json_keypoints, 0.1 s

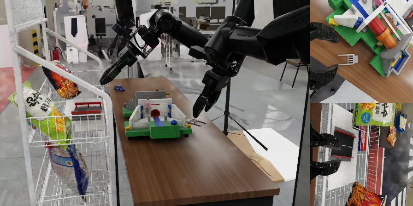R 630 -258 141, 73 -2 -69, 2 -100 5, 30. L 308 -3 67, 25 -29 -92, -78 -63 -1, 64. Camera 698 1046 438, -20 -94 -29, -98 21 0
{"right": {"points": [542.6, -255.4, 223.9, 629.3, -233.1, 140.1, 630.4, -283.0, 142.8]}, "left": {"points": [278.3, 32.0, 177.8, 275.2, -29.4, 66.5, 340.6, 23.2, 67.3]}}

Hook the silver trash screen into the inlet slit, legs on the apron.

{"right": {"points": [548.0, -258.4, 219.1, 637.4, -238.6, 137.7, 636.2, -287.7, 139.3]}, "left": {"points": [278.3, 18.7, 167.2, 274.4, -42.6, 55.9, 339.9, 10.1, 56.3]}}
